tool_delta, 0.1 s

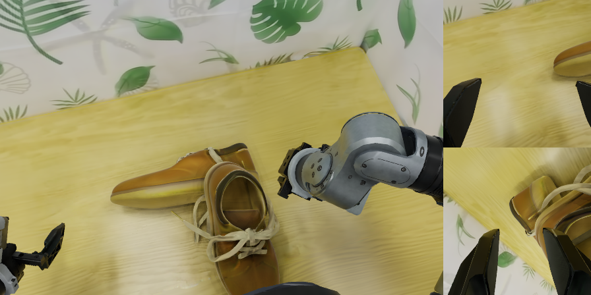R 103 529 202, -12 90 41, -45 32 -83, 34. L -281 549 117, 10 59 80, 99 0 -12, 81. Camera 731, 0 91 41, 100 0 0

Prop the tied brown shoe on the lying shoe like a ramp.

R508470500500501489501 L500500500500500500501
